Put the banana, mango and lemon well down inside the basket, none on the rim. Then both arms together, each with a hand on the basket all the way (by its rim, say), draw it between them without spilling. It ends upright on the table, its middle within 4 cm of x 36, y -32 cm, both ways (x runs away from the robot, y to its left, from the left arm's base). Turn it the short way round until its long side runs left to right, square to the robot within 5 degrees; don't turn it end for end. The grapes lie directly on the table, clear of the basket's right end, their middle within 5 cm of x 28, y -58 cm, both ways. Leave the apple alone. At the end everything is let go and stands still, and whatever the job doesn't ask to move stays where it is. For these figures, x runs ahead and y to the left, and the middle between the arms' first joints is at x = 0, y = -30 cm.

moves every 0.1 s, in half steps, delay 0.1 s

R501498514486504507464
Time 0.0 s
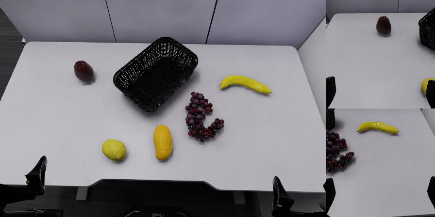C562 R572616268507548588600499492100 L421616280498548588600507499100

R500498526473508514464
R500498540463514520479
R501498546459516522500
R501502550459518522500
R499504554459518520500
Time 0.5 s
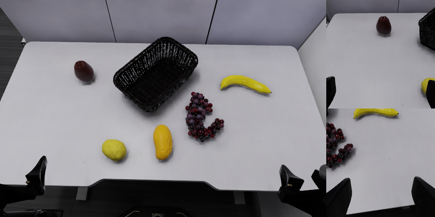C562 R572616275507566575598507484065 L421616280498548588600507499100

R501510558461520518500
R500514560461522516500
R500520564461524518500
R500522568461526516500
R500528572463526514500
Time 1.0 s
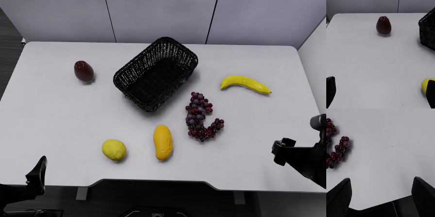C562 R572619287507585552594513467065 L421616280498548588600507499100

R500532574465530514500
R500534574469532514500
R498536574471532512500
R498536574475532510500
R498536574477532509500
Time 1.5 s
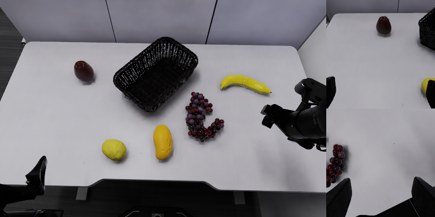C562 R572626303507596528583510446065 L421616280498548588600507499100

R498532574481532509500
R498532574484532507500
R498532574486534507500
R498532574488536507500
R498534574490534507500
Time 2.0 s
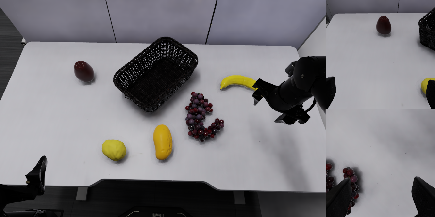C562 R573633320507599516568507427065 L421616280498548588600507499100

R496534574492534504500
R496534572494534504500
R496534572494536504500
R496534572496534504500
R496534574498534504500
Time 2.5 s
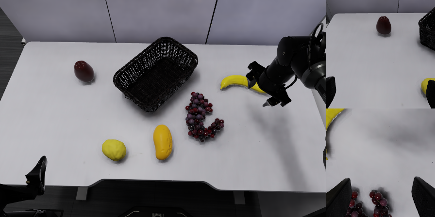C562 R573640336507599511548507412065 L421616280498548588600507499100

R496532574500534506500
R496532574500534506500
R496534572502536506500
R498536572502536506500
R497524544500524504500
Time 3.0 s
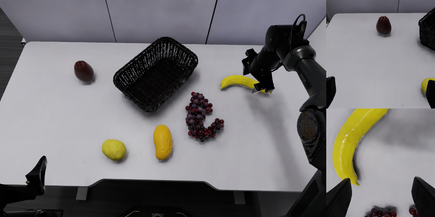C562 R572647353506599512525510404065 L421616280498548588600507499100

R496522540500522504500
R498522538500522504500
R496522542502522504500
R497518524500516502500
R497514520500514502500
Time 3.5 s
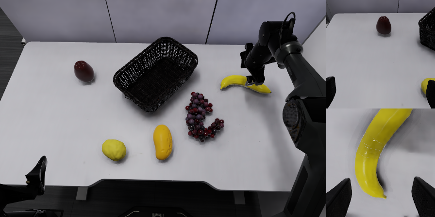C562 R572652363506599514509513401065 L421616280498548588600507499100

R497514518500512502500
R497514520500512502500
R497514516500510502500
R497512514500510502500
R497510512500508502500
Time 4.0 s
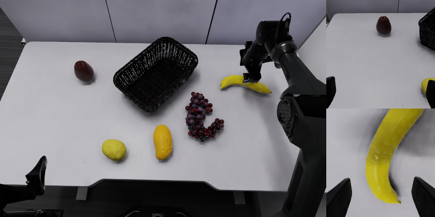C562 R573654368506599515501515401065 L421616280498548588600507499100

R495510512500508502500
R495510512500508502500
R496508508
R496506502
R496504498
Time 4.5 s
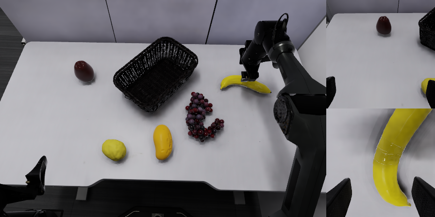C562 R573656370506598516496517401065 L421616280498548588600507499100

R496502498
R496502498
R496502498
R496504496
R496502498
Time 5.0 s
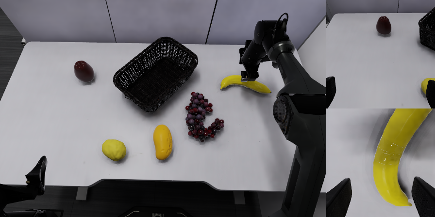C562 R573656370506599516496516401065 L421616280498548588600507499100

hold
hold
hold
hold
R502524502498502500500
R502542502496504500500
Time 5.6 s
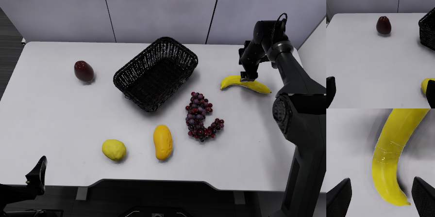C562 R572657370506599515496515401065 L421616280498548588600507499100

R502550504496504502500
R502536504
R504530506
R504528506
R504530504
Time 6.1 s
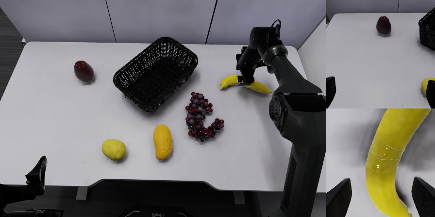C562 R572664370505599512494512401065 L421616280498548588600507499100

R504528504
R504524504500502500500
R504522504
R504522504
R504518506
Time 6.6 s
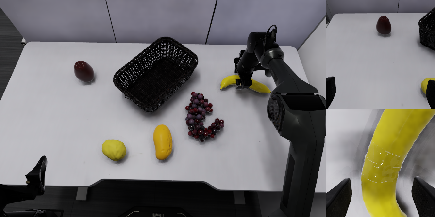C562 R572669370505599511494511401065 L421616280498548588600507499100

R504514504
R504510502
R504506502
R504506502
R504504502
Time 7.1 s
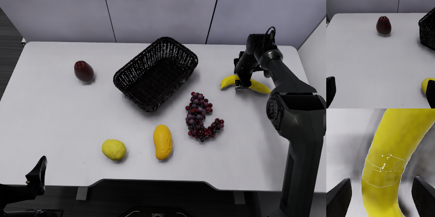C562 R572670371505599512493512401065 L421616280498548588600507499100

R504504502
R504504500
R504502500
hold
hold
hold
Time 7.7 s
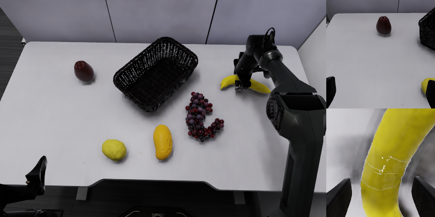C562 R572671371505599512493512401065 L421616280498548588600507499100

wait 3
R500500500502500500460
R500500500500500500460
R500498500500500500460
R500496500500500500465
R500496502500500500466
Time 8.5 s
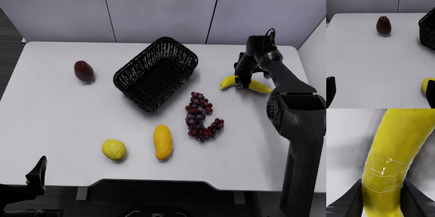C562 R572671371505599512493512401036 L421616280498548588600507499100

R500496502500500500466
R500496502
R494468502506500500490
R490436505510498499490
R471404510516490499490
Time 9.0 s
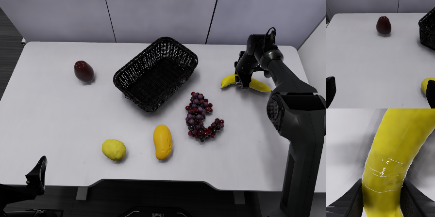C562 R572669371505599514493514401036 L421616280498548588600507499100

R455388511518482499490
R439400512518474499490
R430414510516468499490
R426432510514466499490
R424442508514464499490
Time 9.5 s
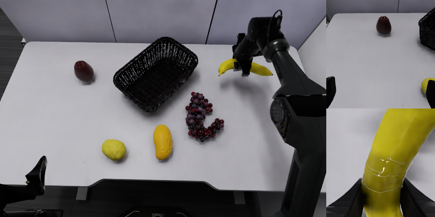C562 R564650375503596527504527404036 L421616280498548588600507499100

R418448509514462499490
R414452509514460499490
R412456509514460499490
R410460507514460499490
R408466503514460497490
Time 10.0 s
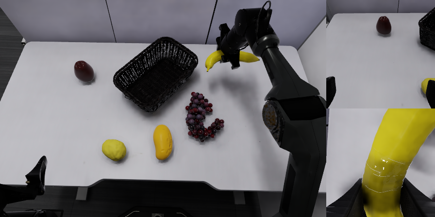C562 R548641377495594534527534410036 L421616280498548588600507499100

R406470502514458497490
R406474502514458497490
R406476504514458497490
R406486502514458497490
R404496500512458497490
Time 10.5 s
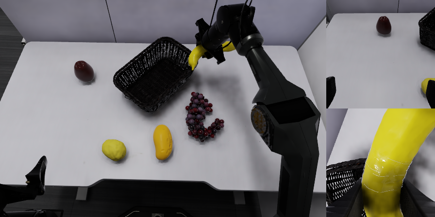C562 R531635377486591540550541424036 L421616280498548588600507499100

R404504496512458497490
R404504496512458497490
R403508494512460497490
R403510492512460497490
R405516490512460497490
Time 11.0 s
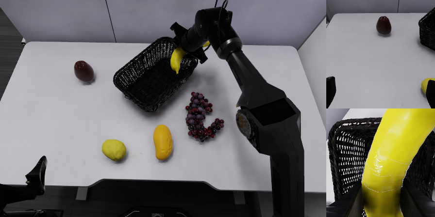C562 R513636376477589540569544443036 L421616280498548588600507499100

R405520488512460497490
R409526485512462497490
R411530485510464497490
R415536483510466495490
R417542483508466496490
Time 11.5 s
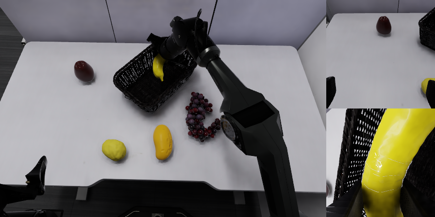C562 R496642372469587538582545464036 L421616280498548588600507499100

R425552482506468496490
R431558482504470496490
R453540487504480498490
R463540490502486498490
R469538492502488498490
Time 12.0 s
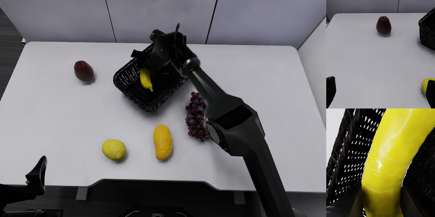C562 R484652369466588533588542479036 L421616280498548588600507499100

R471544492502488498490
R476532493502490498490
R480528493500492500490
R486528495500494498490
R488524495500494498490
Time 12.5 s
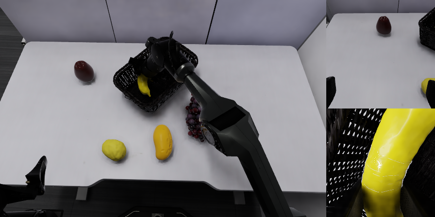C562 R481659367466589530590540482036 L421616280498548588600507499100

R488522497500494500490
R488518497502494500490
R488516497502494500490
R488518497
R488522495500494498490
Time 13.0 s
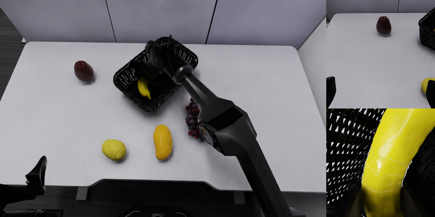C562 R481663367466590529590539483035 L421616280498548588600507499100

R488520495
R490512495
R492504494
R492500496
R492500494
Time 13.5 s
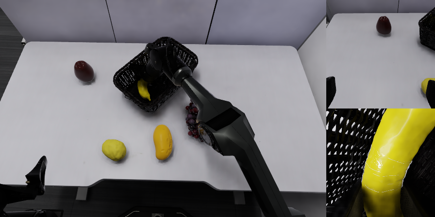C562 R481665367467590528591539483035 L421616280498548588600507499100

R492502494
R494504494
R496502496
hold
hold
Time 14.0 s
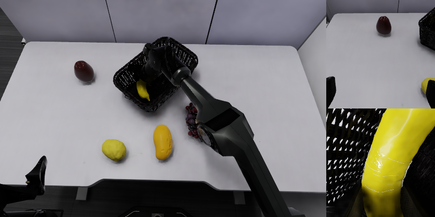C562 R480665366466590528591539485035 L421616280498548588600507499100

hold
R500502500500500500516
R500502500500500500516
R500502500500502500513
hold
hold
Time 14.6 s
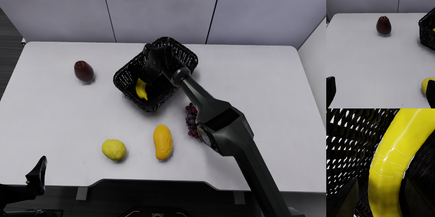C562 R480666366466590527591538485050 L421616280498548588600507499100

hold
R496466502504500504500
R494434500508500506500
R491402486512500505500
R490380473512498503500
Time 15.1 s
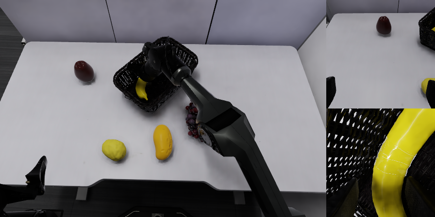C562 R479662366465589529591540486050 L421616280498548588600507499100

R489392455512496499500
R493412444508494494500
R498440434505494488500
R502456430503494486500
R510470423501494482500
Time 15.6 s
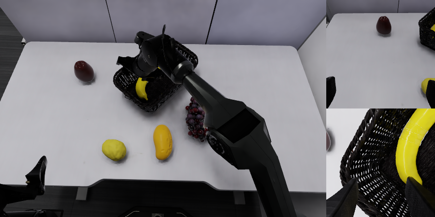C562 R476643355466588533592539492050 L421616280498548588600507499100

R513476421501494482500
R519484421501494482500
R523490420501494480500
R526498424503492480500
R528502426503492480500
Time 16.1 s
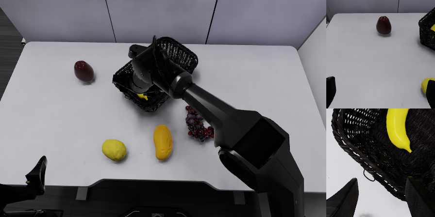C562 R479640338476592530597526498050 L421616280498548588600507499100

R532506428503492482500
R534508430505492482500
R538512432505492482500
R540514436505492480500
R542518437505490480500
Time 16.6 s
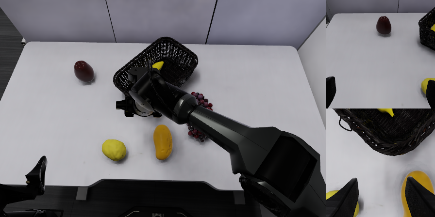C562 R485643321487595529599512505050 L421616280498548588600507499099

R545520439505490480500
R530512462505494488500
R528514470505494490500
R529514474505494490500
R530516472503494490500
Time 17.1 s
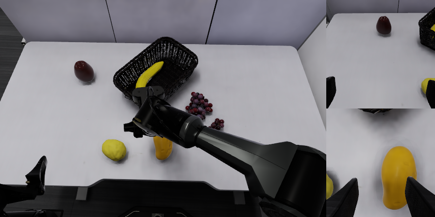C562 R493647310496595530599501512050 L421616280498548588600507499099

R523508481504496494500
R517508487504498496500
R514510491504498496500
R514512493504498496500
R514512493
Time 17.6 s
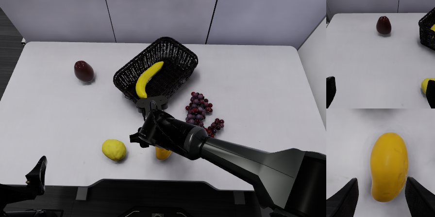C562 R497650306499595530599496515050 L421616280498548588600507499099

R512508495504498496500
R512508495
R510508495504498496500
R510506497
R508502500
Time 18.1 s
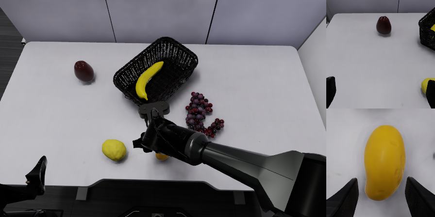C562 R499653304501595531598493517050 L421616280498548588600507499099

R504498502
R504496504
R502496504
R502496504
R504496504
R502496502
hold
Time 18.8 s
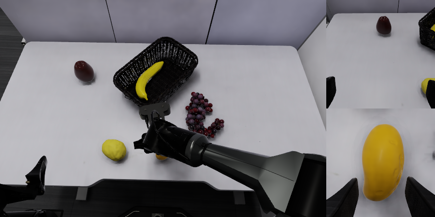C562 R499654304502595532598493517050 L421616280498548588600507499099

hold
hold
R502520508500498498540
R503540514502496496540
R503554520502496496532
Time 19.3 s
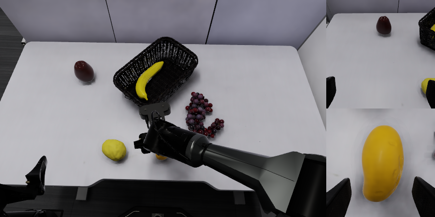C562 R499654304501595533598492518076 L421616280498548588600507499099

R503558520500498496513
R503550518
R503534514
R505530510
R505528510
